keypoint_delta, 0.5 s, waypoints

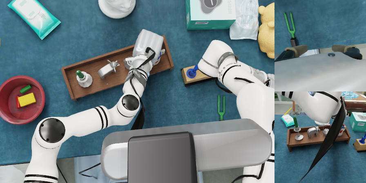R 418 959 123, -2 98 -20, 100 1 -6, 46, tips -6 65 132, -6 134 139, -13 89 82, -31 89 77, -50 95 73. L 56 1001 284, 10 99 -3, 31 -1 95, 51, tips -6 58 131, -5 130 138, 6 83 82, 24 84 76, 43 90 74. Camera 1111, 0 99 15, 100 0 0

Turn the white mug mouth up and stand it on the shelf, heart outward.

R500500500504500500495500500t500500500i500500500 L500500501502500507497500491t500500500i500500500r500500500l500500500
